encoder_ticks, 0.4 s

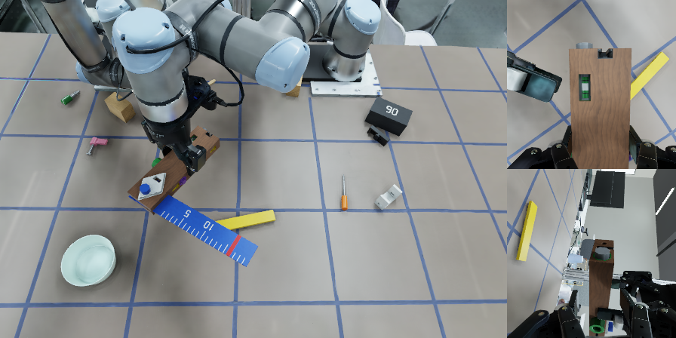R joints 81 -59 152 -265 -51 -102, 462 -138 225, 86 50 -12, 4 16 99, 53. L joints -122 -123 -64 -82 91 184, 542 -127 231, 2 -1 -100, 58 81 0, 63. Camera 891 -2 803, -51 5 -86, 1 100 5
2975,1380,3773,-969,1468,887,53,654,646,1321,1114,3083,4139,63

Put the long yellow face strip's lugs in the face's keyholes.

2962,1429,3742,-1040,1495,948,54,654,646,1321,1114,3083,4139,23
